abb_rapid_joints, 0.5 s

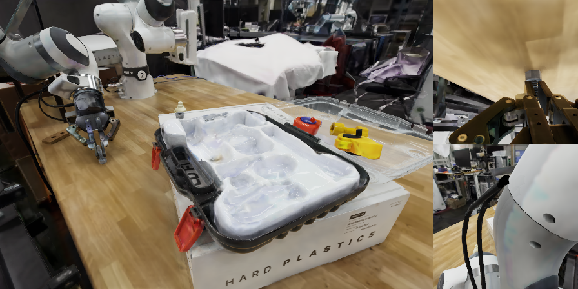R joints 64 48 -26 -109 -3 109 151, 378 178 29, -30 -70 -65, 92 -40 0, 8. Camera 196 -368 330, 67 55 -50, 64 -77 0
MoveAbsJ [63.6,48.4,-26.5,-109.3,-2.5,109.1,151.1], vmax, fine, tool0;
g_MoveTo 8.0;

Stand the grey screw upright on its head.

MoveAbsJ [64.0,48.1,-26.7,-109.7,-2.6,109.5,151.0], vmax, fine, tool0;
g_MoveTo 36.5;
